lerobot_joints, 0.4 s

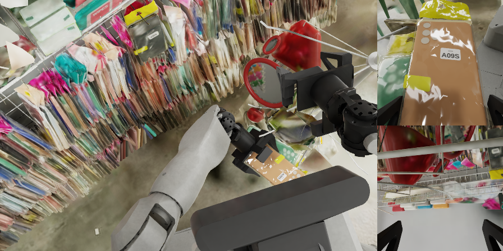R joints -10 -67 18 155 66 25 83, 387 -213 1103, 78 2 -62, 0 100 4, 89. L joints 21 3 -61 -52 -19 -33 75, 290 -197 563, -65 -50 -58, -53 84 -13, 89. Camera 147 92 1940, 23 -7 -97, -31 -95 0
{"right_j1.pos": -10.3, "right_j2.pos": -67.1, "right_j3.pos": 18.4, "right_j4.pos": 155.3, "right_j5.pos": 65.9, "right_j6.pos": 25.2, "right_j7.pos": 82.7, "right_grip.pos": 99, "left_j1.pos": 21.2, "left_j2.pos": 2.9, "left_j3.pos": -61.1, "left_j4.pos": -52.5, "left_j5.pos": -19.5, "left_j6.pos": -33.0, "left_j7.pos": 74.5, "left_grip.pos": 99}

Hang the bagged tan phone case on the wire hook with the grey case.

{"right_j1.pos": -10.3, "right_j2.pos": -67.1, "right_j3.pos": 18.4, "right_j4.pos": 155.3, "right_j5.pos": 65.9, "right_j6.pos": 25.2, "right_j7.pos": 82.7, "right_grip.pos": 99, "left_j1.pos": 21.1, "left_j2.pos": 2.8, "left_j3.pos": -61.1, "left_j4.pos": -52.6, "left_j5.pos": -19.6, "left_j6.pos": -32.7, "left_j7.pos": 74.6, "left_grip.pos": 99}
